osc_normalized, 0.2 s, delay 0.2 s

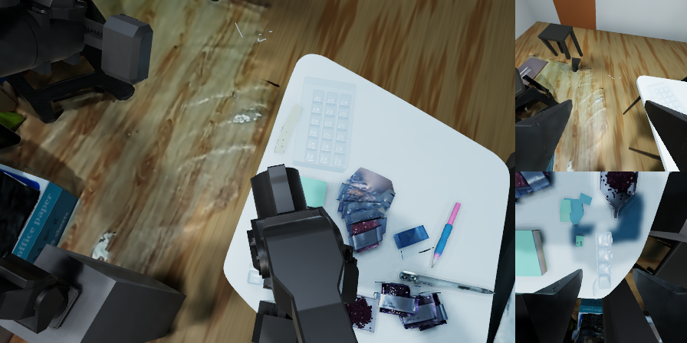R 188 -85 73, -3 -2 -100, -96 -27 4, 60. L 353 238 284, 76 2 -64, 4 -100 1, 86. Camera 134 -69 683, 29 15 -94, 44 -90 0

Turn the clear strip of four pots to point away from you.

[-0.003, -0.003, 0.001, 0.000, 0.000, 0.000, -0.39, 0.000, 0.000, 0.000, 0.000, 0.000, 0.000, -1.00]
